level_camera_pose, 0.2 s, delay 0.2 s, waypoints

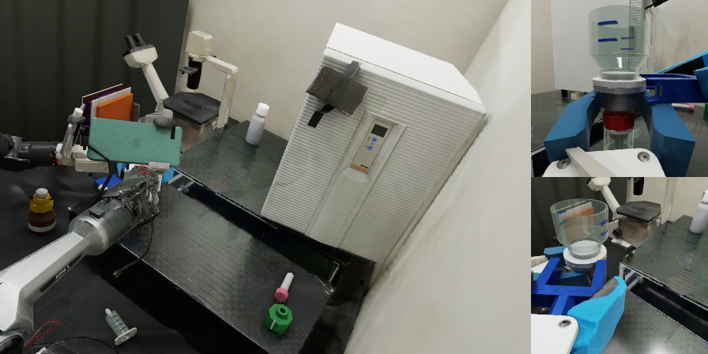R -133 477 715, -16 34 93, 99 0 17, 74. L -145 503 788, 97 -20 17, 17 -1 -99, 43. Camera 786, 15 51 85, 96 -29 0
R467619429484534593599500517074 L464626447597480517517499401043

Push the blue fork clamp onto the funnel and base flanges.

R467619433484534593599500517034 L464626447597482517517499401000
